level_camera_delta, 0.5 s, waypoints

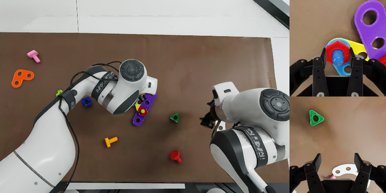R 287 629 29, 0 100 0, 51 0 86, 74. L -28 725 137, -1 100 1, 57 1 -82, 44. Camera 760, 2 99 15, 100 -2 0

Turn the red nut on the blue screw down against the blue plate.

R500500500500500500501 L503502492498501499530
